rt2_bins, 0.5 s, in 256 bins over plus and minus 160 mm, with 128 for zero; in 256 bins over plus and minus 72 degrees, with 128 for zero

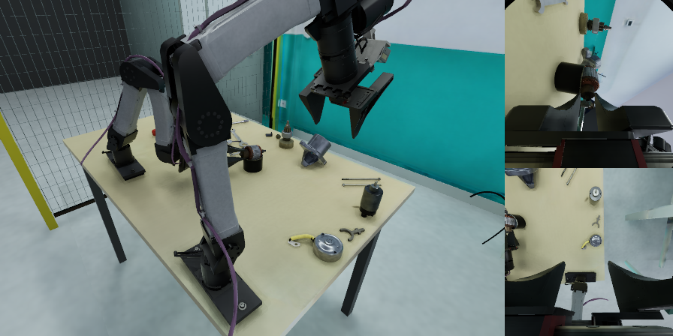R 274 -355 318, 48 -1 -88, 1 -100 2, 87. L 309 21 70, 99 -8 -13, 14 8 99, 28. Camera -177 -644 529, 53 66 -53, 78 -63 0

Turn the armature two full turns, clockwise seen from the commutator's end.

0 128 128 128 128 128 128 1 128 125 132 195 126 119 255
